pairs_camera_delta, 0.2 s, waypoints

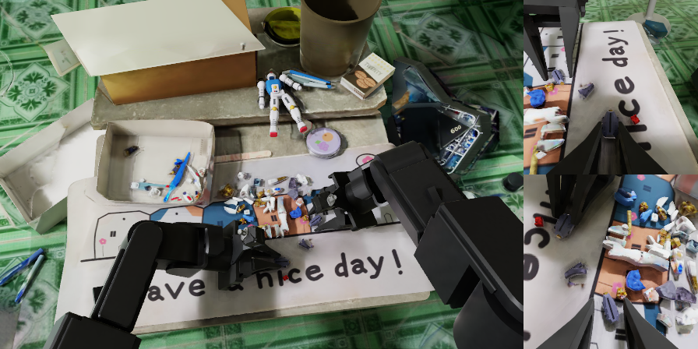R 100 81 830, -64 46 62, -34 -89 30, 28. L 21 149 795, 87 20 45, 4 88 -47, 16. Camera 787, 0 -47 -88

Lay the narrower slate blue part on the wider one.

R: position x=+2 y=-2 z=+0 rotation rx=+0.1 ry=+0.3 rz=+0.3 grip=+1 | L: grip=-5
